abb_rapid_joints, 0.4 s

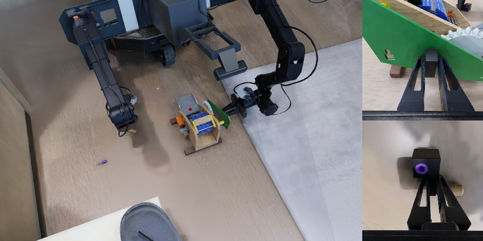R joints 4 118 -23 -74 3 -139, 120 -296 22, -8 10 -99, 65 76 2, 10. L joints -12 119 -66 -43 -68 80, 274 88 106, -1 -98 -18, -100 1 -1, 14. Camera 806 -337 1129, -47 20 -86, 39 92 0
T_ROB_R: MoveAbsJ [4.1,117.5,-23.1,-73.6,2.6,-139.1], vmax, fine, tool0;
T_ROB_R: g_MoveTo 9.8;
T_ROB_L: MoveAbsJ [-12.1,118.6,-66.3,-43.4,-68.2,79.9], vmax, fine, tool0;
T_ROB_L: g_MoveTo 14.0;

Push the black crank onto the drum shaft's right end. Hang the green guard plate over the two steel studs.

T_ROB_R: g_MoveTo 0.0;
T_ROB_L: MoveAbsJ [-12.1,118.5,-65.9,-43.5,-68.3,80.1], vmax, fine, tool0;
T_ROB_L: g_MoveTo 0.0;
